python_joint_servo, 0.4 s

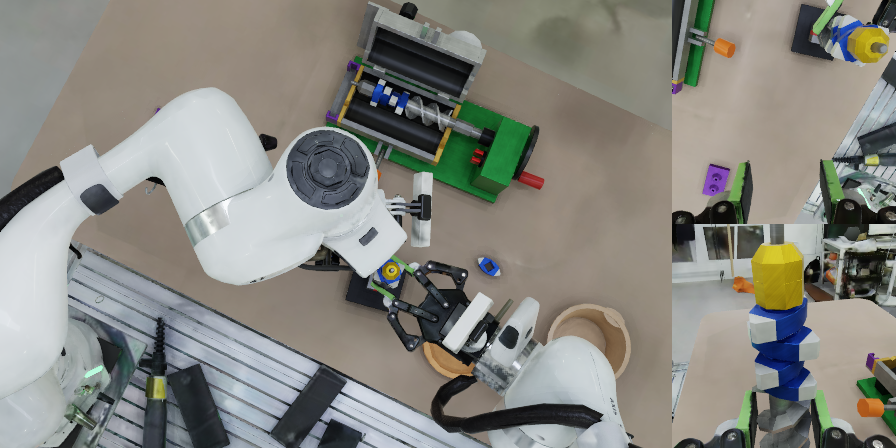R joints 51 -20 -19 -155 113 132 -142, 358 -29 194, 19 97 -18, 98 -19 0, 38. L joints -18 -10 -21 -103 -3 93 27, 379 73 325, 0 -1 -100, -91 -41 0, 50. Camera 275 16 1325, 10 5 -99, 44 -90 0
right.servo_j([0.883, -0.352, -0.334, -2.704, 1.971, 2.302, -2.480])
right.gripper.move(0.038)
left.servo_j([-0.317, -0.177, -0.364, -1.795, -0.058, 1.630, 0.467])
left.gripper.move(0.050)

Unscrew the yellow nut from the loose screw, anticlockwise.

right.servo_j([0.881, -0.356, -0.334, -2.707, 1.968, 2.296, -2.480])
right.gripper.move(0.000)
left.servo_j([-0.366, -0.096, -0.406, -1.695, -0.026, 1.606, 0.548])
